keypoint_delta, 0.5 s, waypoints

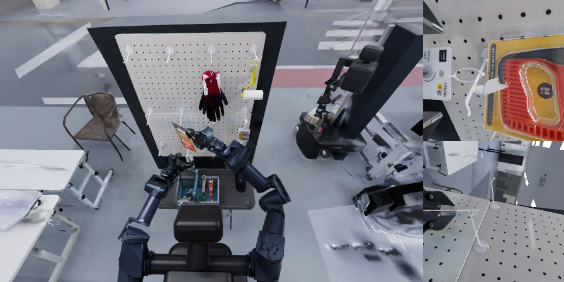R -150 684 687, -82 -5 57, 57 -20 80, 2. L -190 982 756, 53 13 84, 85 -1 -53, 100. Camera 1318, -3 74 67, 100 3 0

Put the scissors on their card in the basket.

R500500500502499504497501496 L508499511504500498496501503
